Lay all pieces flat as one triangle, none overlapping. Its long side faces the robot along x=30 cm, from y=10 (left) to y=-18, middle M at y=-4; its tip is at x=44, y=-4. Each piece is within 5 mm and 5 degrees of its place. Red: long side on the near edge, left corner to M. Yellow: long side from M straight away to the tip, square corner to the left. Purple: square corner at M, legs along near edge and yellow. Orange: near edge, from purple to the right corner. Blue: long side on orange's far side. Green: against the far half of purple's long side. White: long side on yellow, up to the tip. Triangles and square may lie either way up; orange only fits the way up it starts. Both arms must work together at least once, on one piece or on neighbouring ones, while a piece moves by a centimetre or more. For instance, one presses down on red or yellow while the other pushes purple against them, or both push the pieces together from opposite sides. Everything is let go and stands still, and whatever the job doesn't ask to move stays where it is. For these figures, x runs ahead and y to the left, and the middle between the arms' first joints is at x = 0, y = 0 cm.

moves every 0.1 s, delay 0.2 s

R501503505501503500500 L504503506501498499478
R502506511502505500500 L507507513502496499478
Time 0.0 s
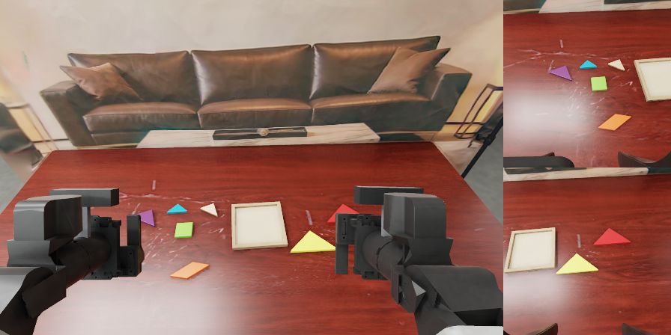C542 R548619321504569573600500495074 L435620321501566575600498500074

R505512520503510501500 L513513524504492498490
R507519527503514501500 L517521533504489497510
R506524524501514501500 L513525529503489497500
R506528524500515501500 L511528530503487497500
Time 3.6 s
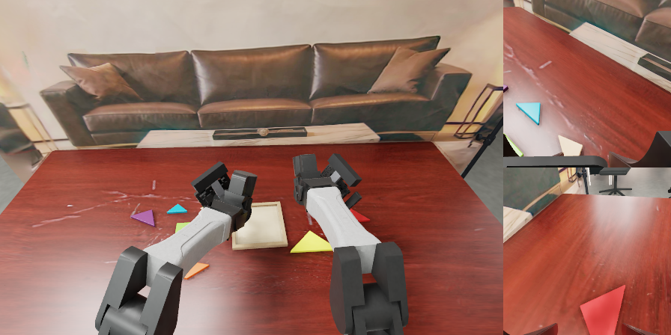C542 R564656385578546542541512410074 L470657388449537578575475561052

R499520493494501499500 L499520495495499502500
R499519493494501499500 L499521495495499503500
R499519493494501499500 L499521495495499503500
R500519494495501499500 L499521495495499503500
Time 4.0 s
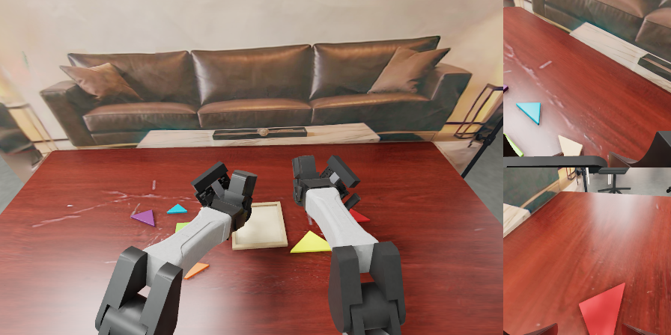C542 R564657384578547541541511409074 L470656388449537578575475561052

R499519494495501499500 L499521495495499503500
R500520494495501499500 L499520495495499503500
R499520494495501499500 L499520495496499503500
R499520494495500498500 L499518494496500502500
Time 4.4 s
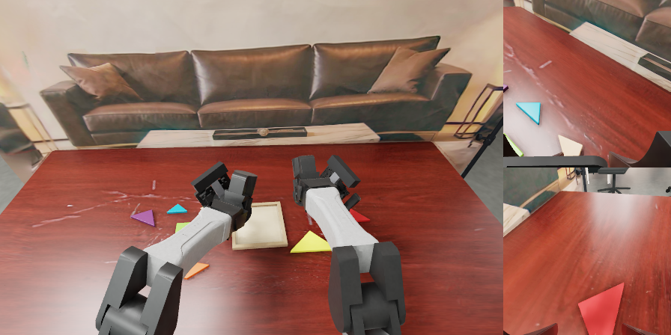C542 R564657384578547541541511409074 L470657388449537577575476561052

R500520494494500498500 L499515495496500502500
R500520494494501498500 L499514495496500502500
R500520494494501499500 L499514495497500502500
R500520494494501498500 L499514495497500502500
R499519494494500498500 L499514495496500502500
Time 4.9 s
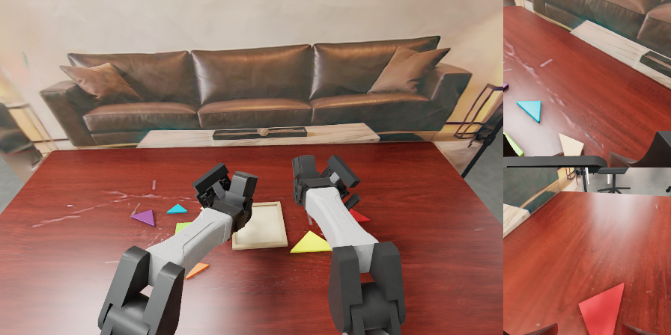C542 R564657384578547541541512409074 L470658388449538577575477562052

R499519493495500499500 L499514495497500502500
R499519493495500499500 L499514495497500502500
R499519493495500499500 L499514495497500502500
R499519494495500499500 L499514495497500502500
R499518494495500499500 L499514495496500502500
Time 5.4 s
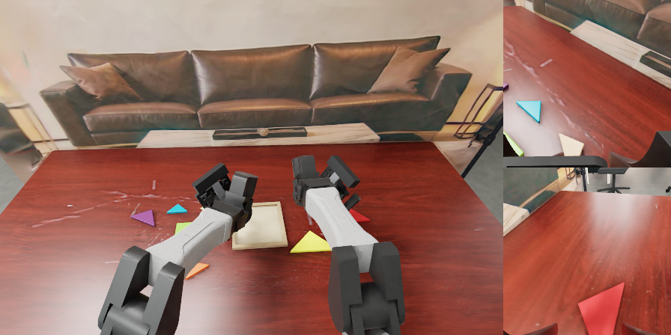C542 R564657384578547541541511409074 L470658388449538577575477562052

R499516495495500499500 L499513495497500501500
R499516495495500499500 L499512496497500501500
R499516495496500499500 L499511496
R499516495496500499500 L499509497
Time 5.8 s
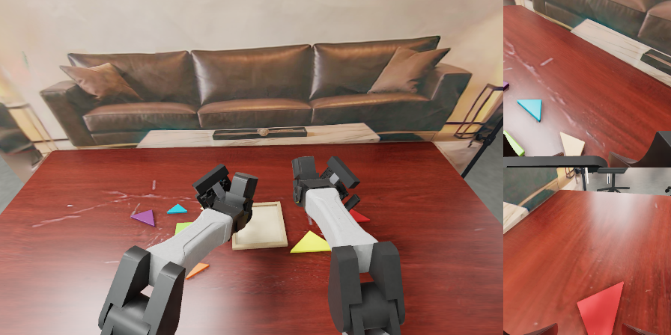C542 R564658384578547541541511409074 L470659388449538577575478562052

R499516495495500499500 L499509497
R499515495496500499500 L500509497
R499514496496500499500 L500509497
R499514496496500499500 L500509497
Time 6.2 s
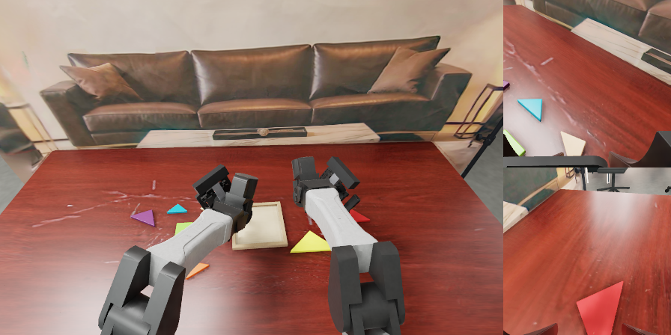C542 R564658384578547541541510409074 L470659388449538577575478562052

R505522497495501498500 L495517500497499502500
R509529498494501497500 L492524503496499503500
R509530498494501497500 L491523504496499503500
R510531499493500497500 L491520506497500502500
R511527498494500497500 L491509508499500502500
R513524499495500497500 L491502510
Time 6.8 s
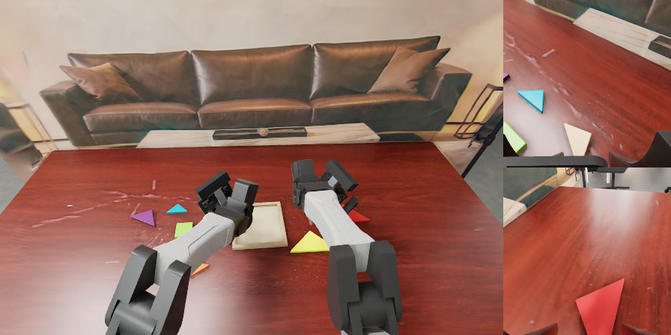C542 R564663384579547540541508409074 L469668387447541574576483563052

R514522498495501497500 L491501512
R513524497494501498500 L492501511501500500500
R512526495493501498500 L493502511
R511525496494501498500 L494503510500501500500
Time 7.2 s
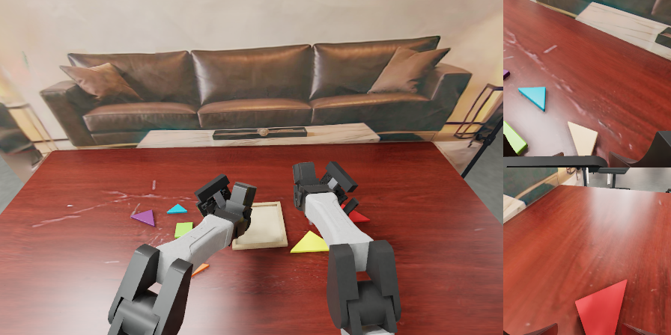C542 R566665385579546540542507409074 L467671388446541574576485564052

R511522497495501498500 L494503509
R509518498496501498500 L495502509
R508516497496501498500 L497500508
R507514497496501498500 L497500508
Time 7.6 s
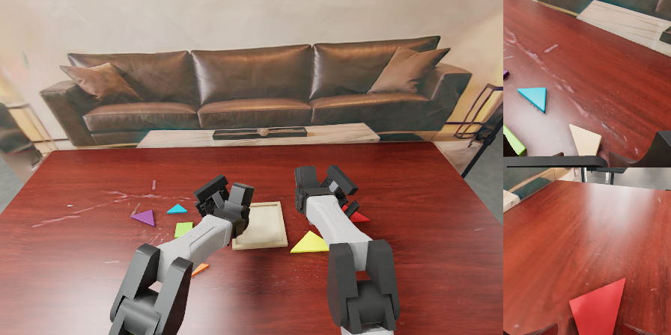C542 R567668385580547539541505409074 L466672389446541573576486564052

R507513497496501498500 L497500507
R507512497497501498500 L497500507
R506512497497501498500 L497500507
R507512497497501498500 L497500507
R507512496496501498500 L497500507
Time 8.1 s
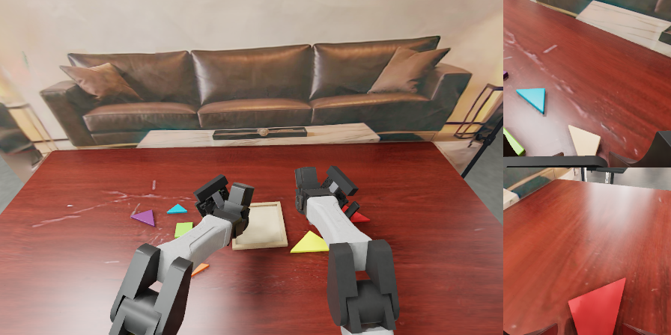C542 R567669385580547539542504409074 L466672389446541574576486564052

R507513496496501498500 L497500506
R507513495496501499500 L497500506
R507513495496501499500 L497500506
R507513495496501499500 L498500505
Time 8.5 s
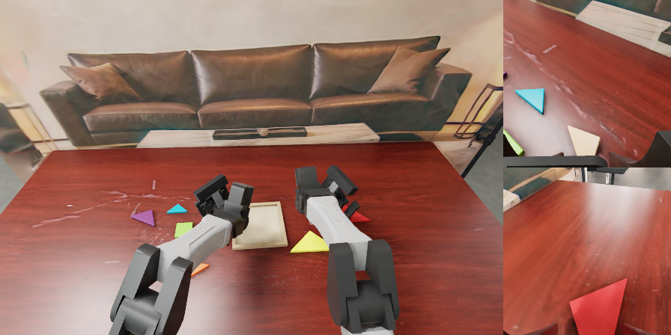C542 R567669385580546539542504409074 L465672389446541574576486563052

R506513496496501499500 L499500504
R506513496496501499500 L499500503
R506513496496501499500 L499500503
R506513496496501499500 L498501503
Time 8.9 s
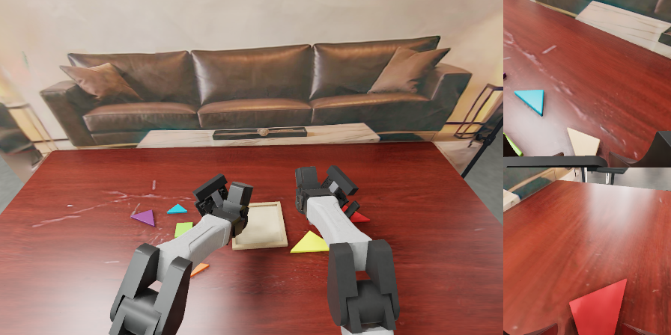C542 R568669385580546539542504409074 L465672390446541574576486563052

R506513496496501499500 L498500503
R506511496496501499500 L498500503
R504507496497501499500 L499500503
R502501498 L498500503
R501499498 L498500503
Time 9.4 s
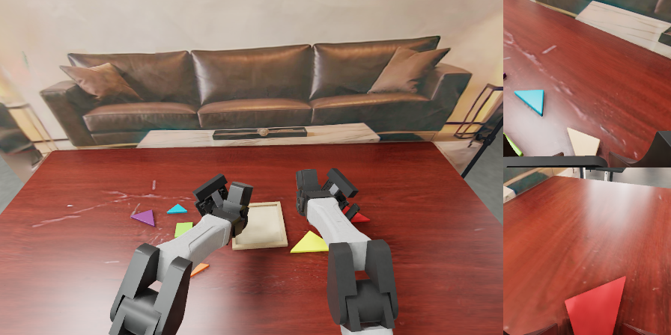C542 R569672385580547537541502409074 L465672390446541574576486563052

R501499499 L498500503
R501500498 L499500503
R501500498 L498500503
R501499498 L498500503
R501499498 L498500503
R501500498499500499462 L499500503500500500460
R501500498499500499462 L499500502500500500460
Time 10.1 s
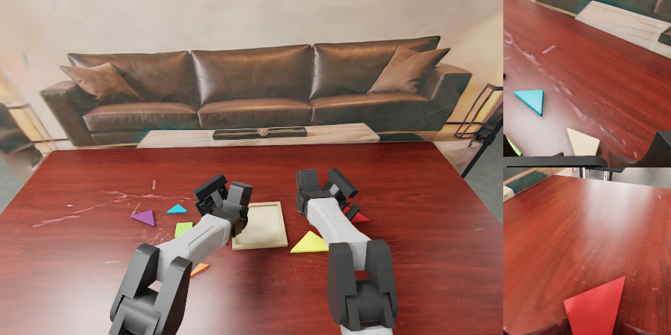C542 R569672385580547537541502409074 L465672390447541574576485563052

R501500498499500499474 L499500502500500500473
R501500498499500499490 L499499502500500500490
R501500498500500499490 L500499502500500500491
R501500498500500499490 L500500501500500500491
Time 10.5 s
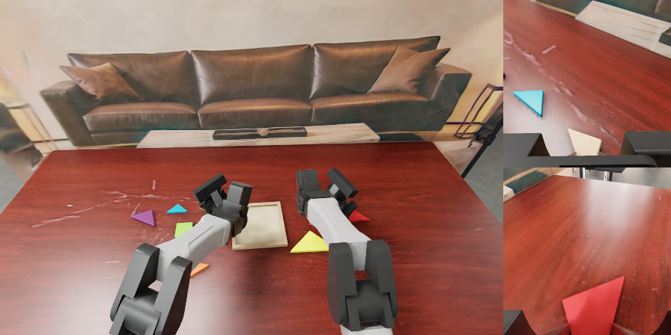C542 R569672385580547537541501409046 L465672390446541574576485563022

L499500501
hold
hold
R500500498
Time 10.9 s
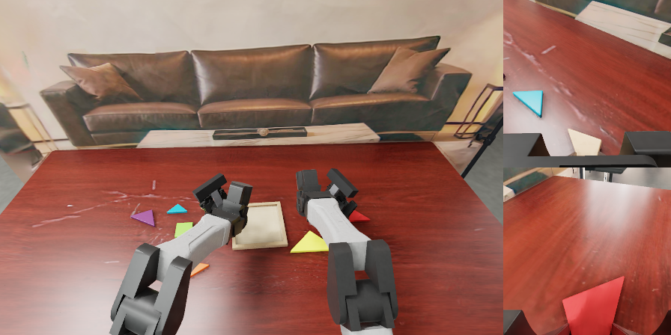C542 R569672385580547537541501409046 L465672390446541574576485563022

R500500498
R499500498
R499491499501500501490 L500491502501500500490
R499482500502500501490 L501482503503500499490
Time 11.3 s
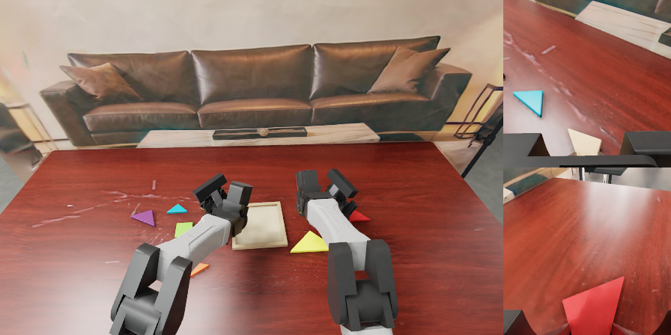C542 R569672385581546537541502409046 L465672390446541574576485563022

R499464502506500501490 L502465505506500498490
R499445504510500502490 L503449505509500497490
R500427493514500502490 L507428501512503496490
R500432494513500502490 L507429501512503496490
R501427486516500502490 L510415497514506495490
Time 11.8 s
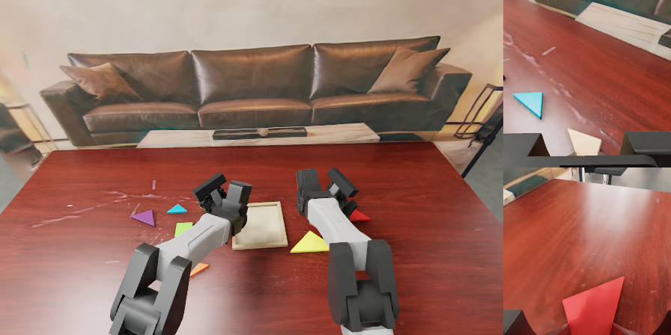C542 R569668384581545538541503409046 L465670391447540574576485563022

R501444482515499502490 L516430490512510496490
R502465466511499502490 L521450479508514499490
R503475462509499502490 L524466473505516501490
R501479479509499502490 L524475481504513501490
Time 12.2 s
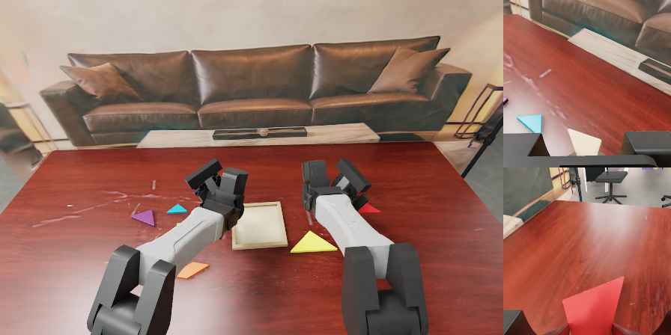C542 R570654375581543541541510409046 L465653388452534581579477557022

R501478481510499502490 L526477482504514501490
R500478479512498502490 L525475481505515501490
R501481467510498502490 L524475475504516501490
R500479478510498502490 L521471482505513500490
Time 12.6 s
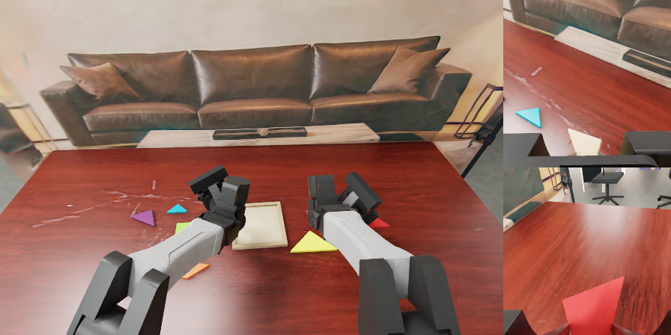C542 R572654363581542541540511409046 L471654381462535586587481546022

R500478482511498502490 L523469483506514500490
R500481479511498502490 L524471480506515500490
R501487468508498502490 L525476473505517502490
R500486478507498502490 L521477480505513501490
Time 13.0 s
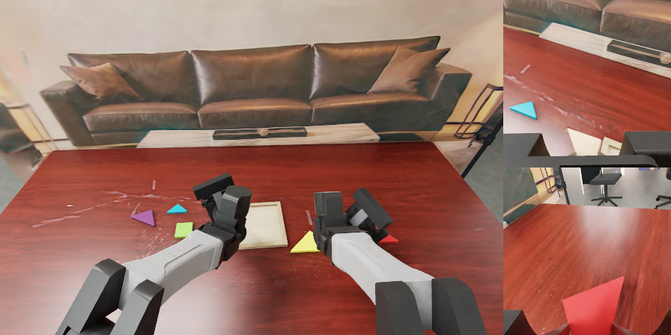C542 R573654352581541543541514410046 L476653375473535590592484534022

R500496486505498502490 L523476480505514501490
R499507489502498502490 L523476478505515501490
R499519484498498501490 L524477472504517502490
R499527485495498501490 L529478467504520503490
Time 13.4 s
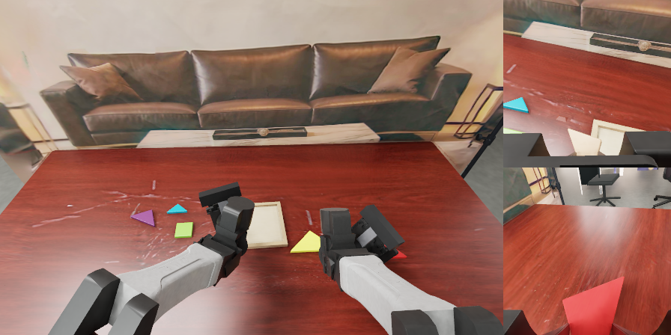C542 R574656343581541543541514410046 L481653369484535592597487522022

R498530493494499501490 L533478464505522503490
R498523501496499502490 L527478471505518502490
R498524501495499502490 L528479470505519502490
R497519501496499502490 L528479469505520503490
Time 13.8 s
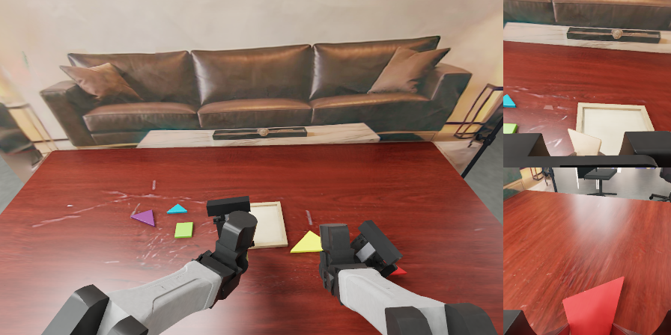C542 R574664338581544539541506409046 L488653360498536593600492505022

R497513502 L523481471505517502490
R497507503 L526482468505518502490
R497502504 L528482466505519503490
R497499505 L522483470505517502490
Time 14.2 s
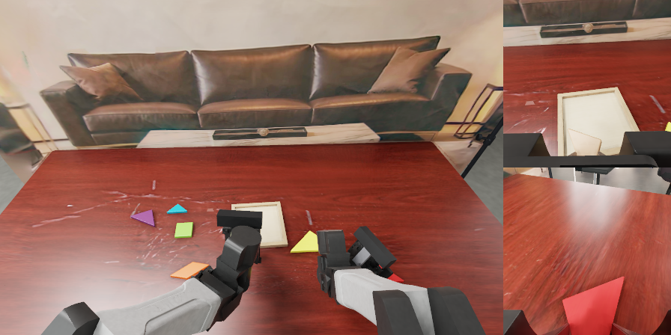C542 R574671336581546536541500409046 L496653350515536592599496486022

R497499505 L523491470503517503490
R497499505 L521499472502516504490
R497499505 L517503474501514504490
R497499505 L512509479500510504490
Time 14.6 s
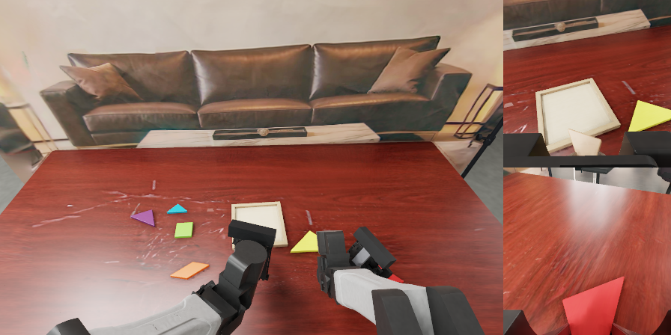C542 R574671336581546536541500409046 L502654342527537589595501470022

R497499505 L507509487499506503490
R498499504 L504510493499504502490
R499499503 L502513493498503502490
R499499503 L502515493498502503490
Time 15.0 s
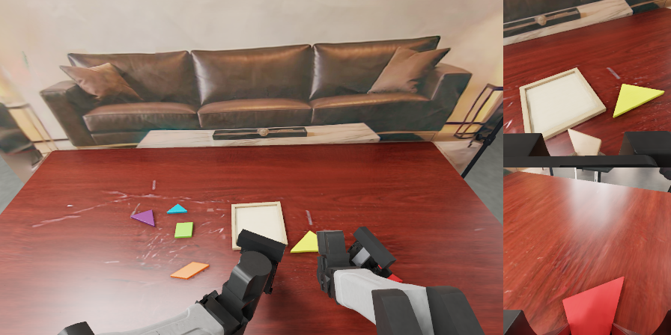C542 R574672337580547537542500409046 L505658338533540586593504463022

R499498503 L501513493498501502490
R499499502 L500510494
R500499502 L500509494499501502490
R500498502 L500509494
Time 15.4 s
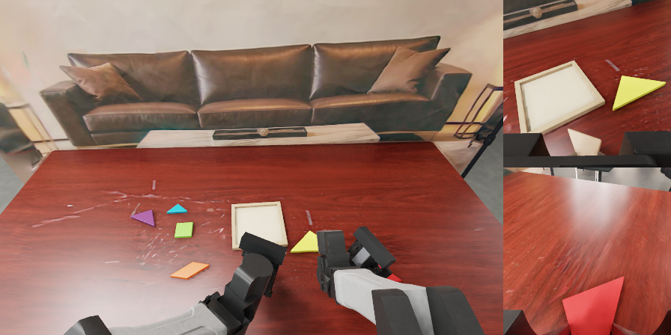C542 R574672337580547537542501409046 L505663338533543584592506461022

R499499502 L500510494499501502490
R500499502 L500509494
R500498502 L500506494
R500499502 L501502494
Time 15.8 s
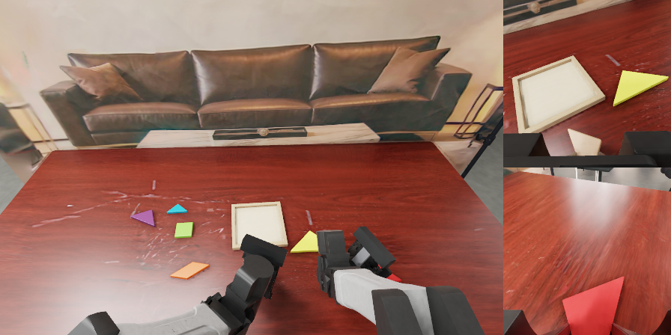C542 R574672337580547537542501409046 L505665337532545584592507461022

R500499502 L501500494
R500499502 L501500494
R500499502 L501500494
R500499502 L501500494
R500498502 L501500494
R500498502 L501500495
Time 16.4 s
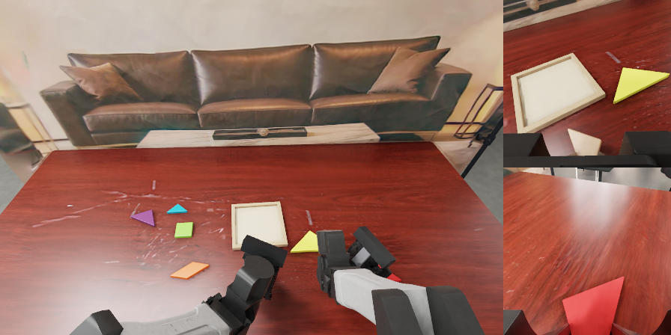C542 R574672337580547538542501409046 L505666337532545583592507461022

R500499502 L500498498
R500499502 L500495500
R500499501 L499495501
R500499502 L499495501
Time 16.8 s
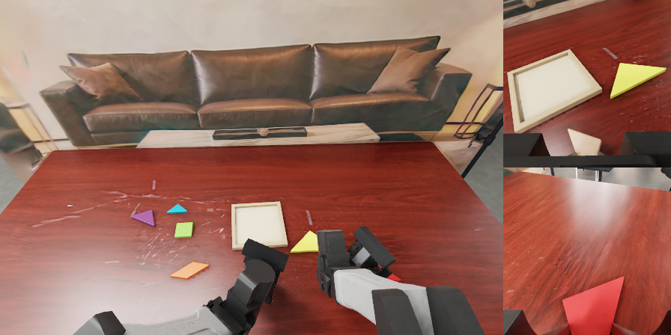C542 R574672337580547538542501409046 L505667336533546583591507460022

R500499502 L499495501
R500499501 L499495501
R499499501 L499495501
R499499501 L499495501
R500499501 L499495501
L499495501
R499499501 L499495501
R499499501 L500495501
R500499501 L500495501
L500495501
L500496501
L500496501
R500499501 L500497501
R500499501 L500498501
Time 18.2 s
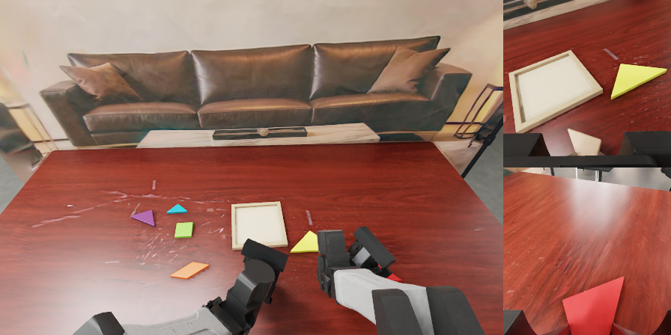C542 R574672337580547538542501409046 L505667336532545583591507460022

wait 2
L499503500499500501490
L498507500498501502490
L498507500
L498510500498501502490
L499513498497501503490
L498516498497501503490
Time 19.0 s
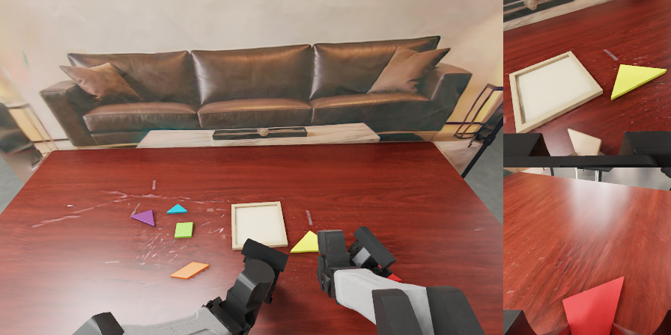C542 R574671337580547538542502409046 L505667336532545583591508460022

L498516498497501503490
L497519498496501503490
L497522497496501504490
L497522497496501504490
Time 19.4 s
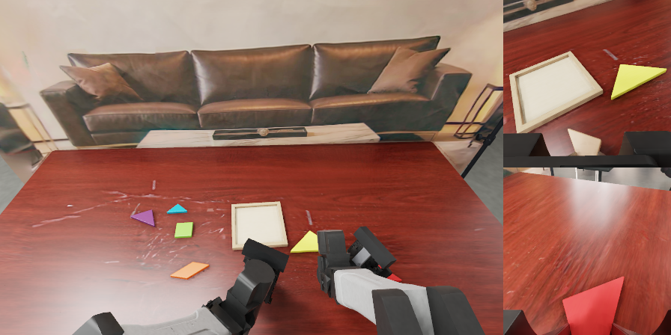C542 R574671337580547538542502409046 L504667336532545583591509460022

L497522497496501504490
L497520497496501503490
L498518498496501503490
L498517498496501502490
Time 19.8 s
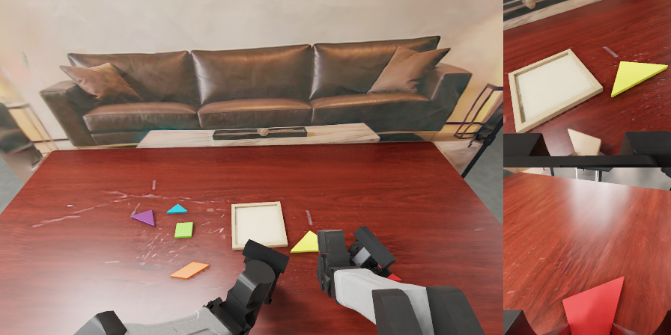C542 R574671337580547538542502409046 L504668336532546583591510459022

L498517498496501502490
L498517498496501502490
L498517498496501502490
L498517498496501502490
L498515498497501502490
L499509499
L500503499
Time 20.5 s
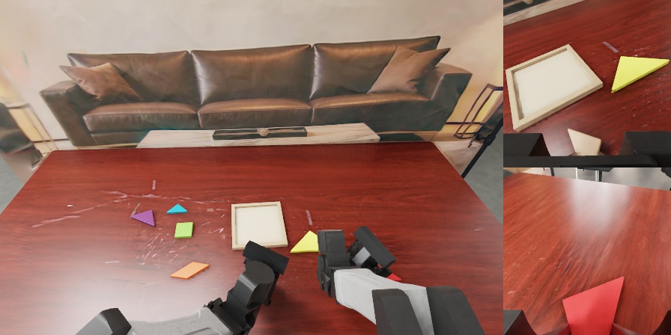C542 R574671337580547538542502409046 L504671335532549581590510458022

hold
hold
R500500500499500500525 L500501500500500500526
R500499500500500500525 L500501500500500500526
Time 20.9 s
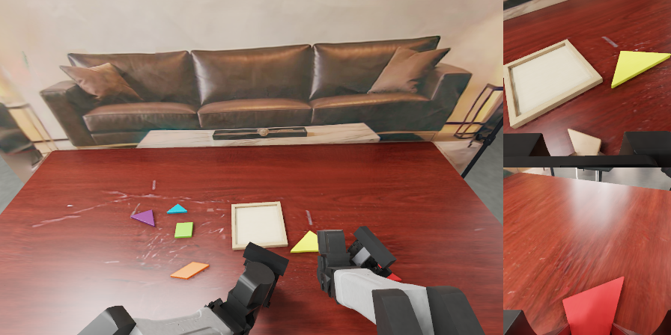C542 R574671337580547538542502409046 L504672335532549581590510458022

R500500500499500500520 L500501500500500500521
R500501498
R500501498
R500502497
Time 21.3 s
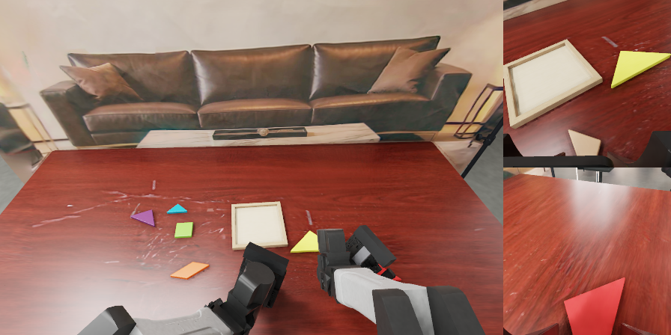C542 R574671338580547538542503409071 L504672335532549581590510458048

R500503497
R500503497
R500503497
R500495498501500500500 L501492501501500499500
R500487500503500500500 L502483502503500498500
R499470503508500500500 L504466504506500495500
R498453506512500501500 L505449507509500492500
R488448512511499507500 L495435515512502490500
R478452517507498513500 L484429522514504490500
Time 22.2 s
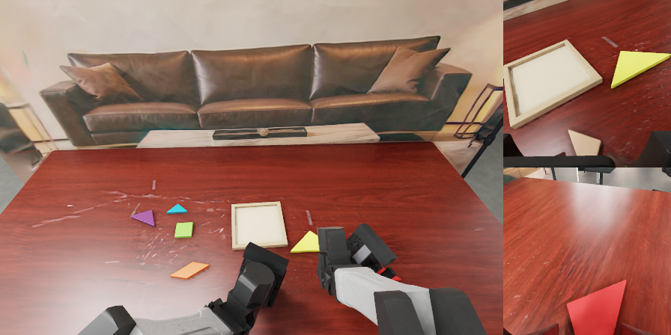C542 R574666339580545540542507409071 L504670335533547582590510458048

R471472517499497516500 L471447526512506494508
R469492509493496518500 L467467526509508498508
R468508500487495517500 L471483522506511501505
R468520496484495517500 L474488519505513502500
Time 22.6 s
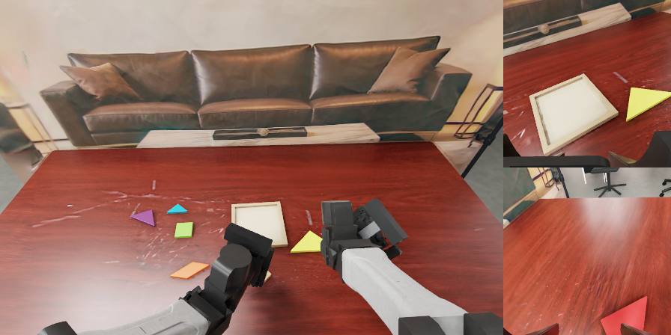C542 R569649349574549546540523411071 L495654345537535586591508459056

R467524498482495517500 L475487519505514502500
R467522498483495516500 L476488520505513502500
R467517499484495516500 L476488522505513502500
R466514500485496517500 L477488524504514501500
